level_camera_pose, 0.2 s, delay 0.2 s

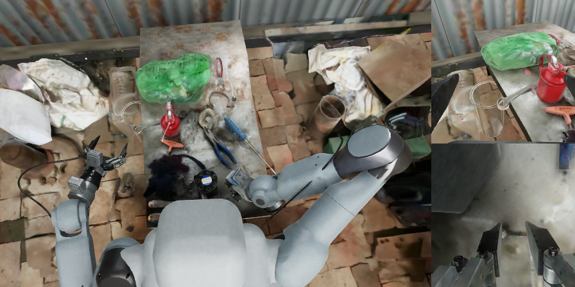R 78 1239 263, -26 94 22, 61 -2 79, 26. L -353 1047 398, 25 27 93, 96 2 -27, 101. Camera 1276, 0 94 34, 100 0 0
R519810316474594522561498579026 L412762349525527593596502473101

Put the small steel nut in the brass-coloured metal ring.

R519813313474594521561499579024
